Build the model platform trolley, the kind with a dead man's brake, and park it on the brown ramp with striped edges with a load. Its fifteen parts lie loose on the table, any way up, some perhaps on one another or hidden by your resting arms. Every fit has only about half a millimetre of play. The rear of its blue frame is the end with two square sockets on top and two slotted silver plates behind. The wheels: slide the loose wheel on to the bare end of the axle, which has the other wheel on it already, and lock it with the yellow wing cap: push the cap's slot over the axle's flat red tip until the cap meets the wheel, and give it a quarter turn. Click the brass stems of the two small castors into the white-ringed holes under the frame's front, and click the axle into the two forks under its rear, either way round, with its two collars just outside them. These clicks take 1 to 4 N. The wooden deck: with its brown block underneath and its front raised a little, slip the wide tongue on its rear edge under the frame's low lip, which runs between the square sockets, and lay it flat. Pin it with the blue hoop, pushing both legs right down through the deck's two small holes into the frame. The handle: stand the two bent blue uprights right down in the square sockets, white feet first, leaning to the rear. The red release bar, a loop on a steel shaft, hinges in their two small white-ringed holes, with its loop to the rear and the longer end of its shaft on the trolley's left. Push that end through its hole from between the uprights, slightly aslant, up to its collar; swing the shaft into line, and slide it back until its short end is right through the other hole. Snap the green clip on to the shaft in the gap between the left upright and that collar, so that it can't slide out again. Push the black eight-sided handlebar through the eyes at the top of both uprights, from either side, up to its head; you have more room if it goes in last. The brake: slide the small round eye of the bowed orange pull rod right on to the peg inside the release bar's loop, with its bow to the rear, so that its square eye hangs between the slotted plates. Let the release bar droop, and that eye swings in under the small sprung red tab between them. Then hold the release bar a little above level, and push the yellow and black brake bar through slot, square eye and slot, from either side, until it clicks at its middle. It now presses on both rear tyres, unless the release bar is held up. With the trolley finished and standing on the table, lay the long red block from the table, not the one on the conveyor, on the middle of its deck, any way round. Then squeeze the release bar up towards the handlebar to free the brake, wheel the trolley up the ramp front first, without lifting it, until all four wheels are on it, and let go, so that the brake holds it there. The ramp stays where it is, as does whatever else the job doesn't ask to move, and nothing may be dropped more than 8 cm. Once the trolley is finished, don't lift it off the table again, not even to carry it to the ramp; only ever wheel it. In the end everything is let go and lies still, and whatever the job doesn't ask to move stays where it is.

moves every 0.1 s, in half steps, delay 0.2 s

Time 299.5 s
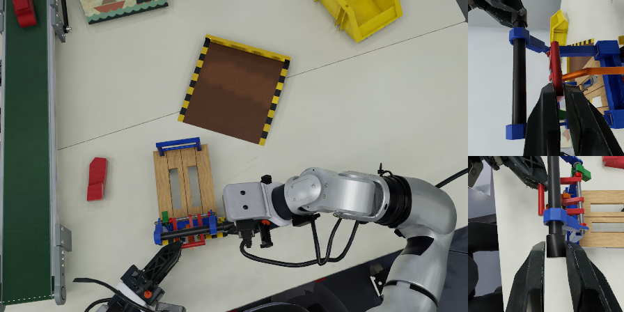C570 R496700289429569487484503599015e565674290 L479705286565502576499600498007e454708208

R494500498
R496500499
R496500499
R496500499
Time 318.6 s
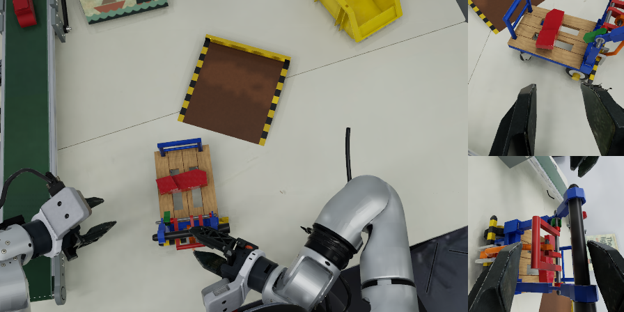C570 R483703287415528544495411546054e545675294 L451699295563561549556509417035e436674230

L478514490505494498500
L479508493504494499500
L480508495504494501500
L481508493502494501500
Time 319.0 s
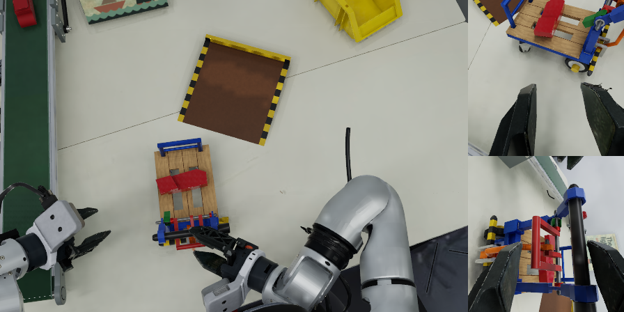C570 R483703287415528544495411546054e545675294 L448703292562559551558509419035e435675227

Re497490501 L483508494503494499500
Re497490501 L481508493503494499500
L483506494503494499500
L486502497
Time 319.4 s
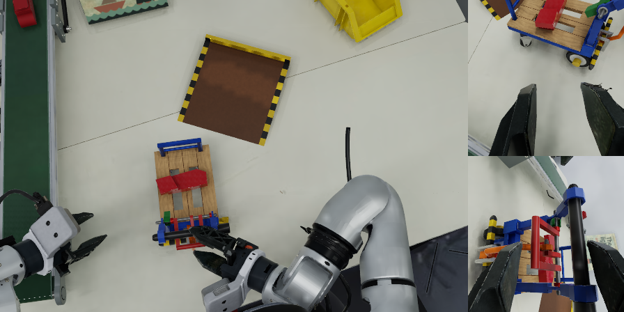C570 R483702287415527544495411546054e545674294 L446705291562559553560509420035e435675225

L488500498
L492498499
L492498499
L492498499
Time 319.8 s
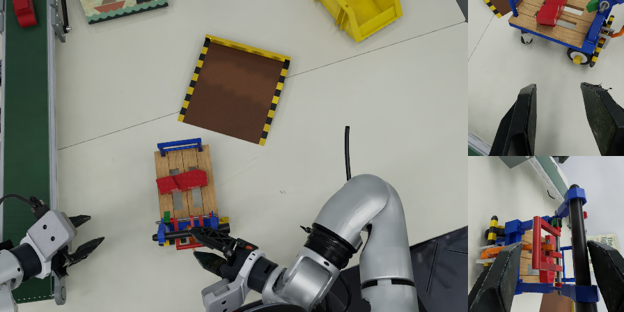C570 R483703287415528544495412546054e545674294 L445705291561558554561509421035e435675225

L492500499
L494500500
L496500501
hold
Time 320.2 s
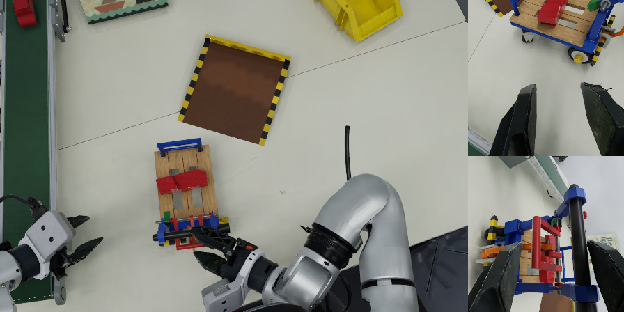C570 R483703287415528544495411546054e545674294 L445705290561558554561509421035e435675224

hold
hold
R495500502506500500500
R490500505515500501500
R485500507516500502500
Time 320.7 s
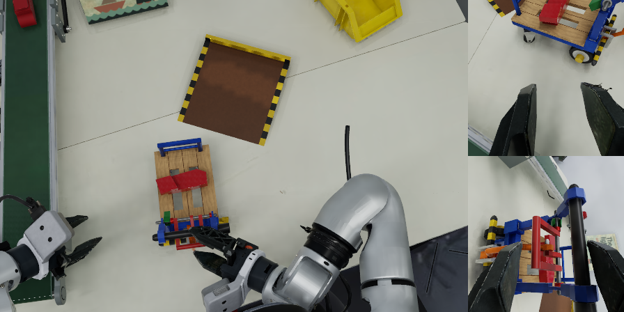C570 R483703287415527545496411546054e544674294 L444705291560558555562509422035e435675224

R483500511518502502500
R480502514512502502500
R478504513506500502500
R481502510
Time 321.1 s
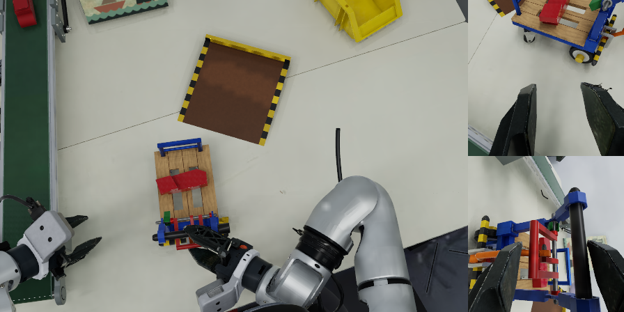C570 R480703289415523548496407538054e542675293 L444705291560558555562509422035e435675224

R486498504
R494496500
R496492499
R496486499
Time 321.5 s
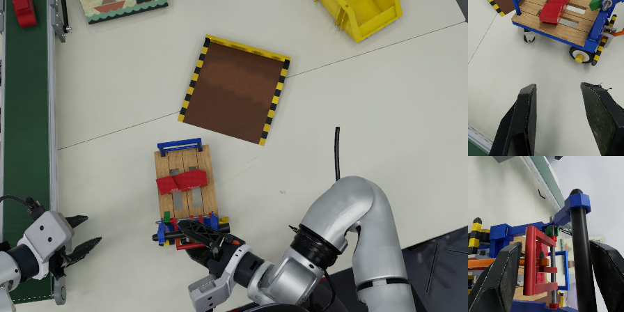C570 R478703290415522548496407537054e541674293 L444705290560558555562509422035e435675224

R497484501500498500494
R497484501500498500494
R498486499500500500488
R498486499501500503488
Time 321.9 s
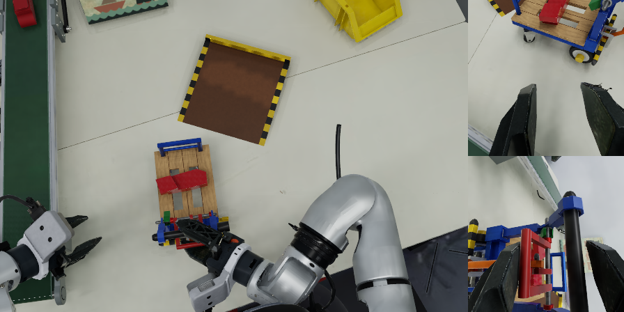C570 R478702291415523547496407537050e541673294 L444705290560558555562510422035e435675224

R498488499501500503488
R498490499501498503488
R498490499501500503490
R498492499501500503495
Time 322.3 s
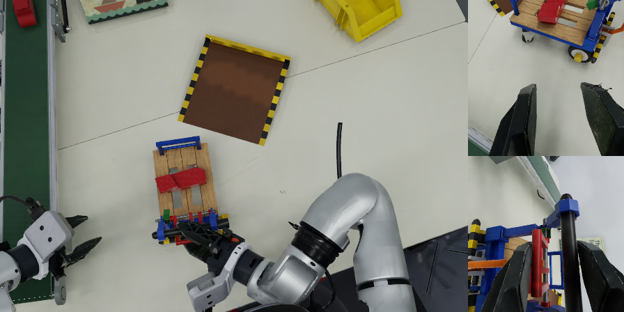C570 R478701291415523547496407537031e541672294 L444705290560558555562510422035e435675224

R496494499
R496494499
R496496499
R498496499
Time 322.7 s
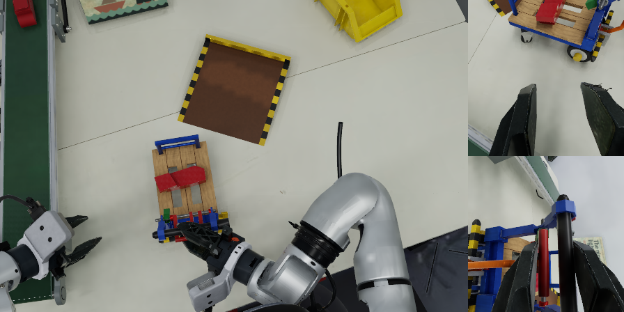C570 R478700291415523548496407537027e541672294 L444705290560558555562510422035e435675224

R500498500501500503494
R499498502501500503494
R500498500500500500488
R500502500500500500488
